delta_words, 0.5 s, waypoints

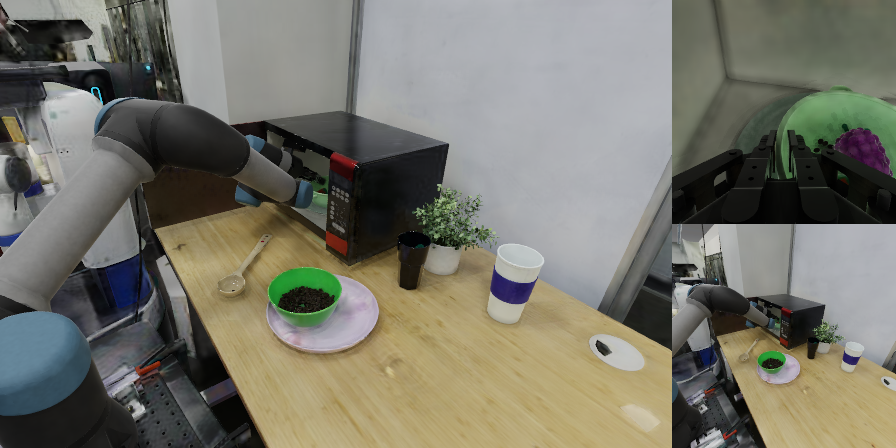R -52 493 1186, 66 55 51, 66 -11 -74, 10. Camera 589, 1 49 87, 100 -1 0

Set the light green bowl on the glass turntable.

R right 0 tipaway 0 open 26
